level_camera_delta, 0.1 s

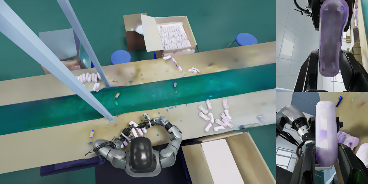R -18 998 138, -97 7 -24, -3 93 36, 27. L -57 990 154, 63 -25 73, -4 93 36, 26. Camera 1117, -1 92 40, 100 2 0

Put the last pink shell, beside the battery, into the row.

R500500500499500501491 L500500499500500500512
